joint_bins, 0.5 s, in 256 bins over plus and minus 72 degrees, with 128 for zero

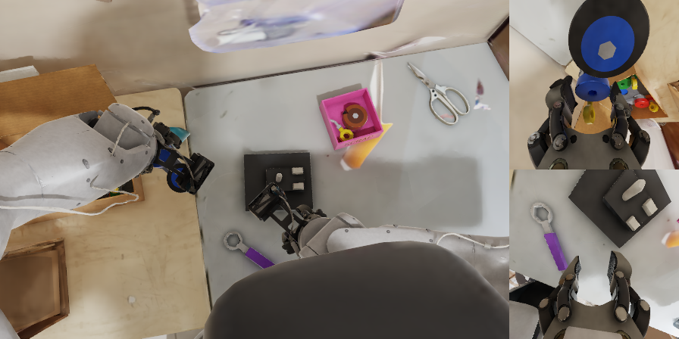R joints -48 -52 10 -113 -51 39 67, 291 -67 69, 29 15 -95, 59 -80 6, 50. L joints -30 -71 63 -90 57 -25 -4, 465 182 164, 20 -9 -98, -72 67 -21, 61. Camera 183 36 1088, 23 -4 -97, -16 -99 0

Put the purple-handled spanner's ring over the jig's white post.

128 119 126 134 125 127 136 108 128 132 139 141 162 128 156 43
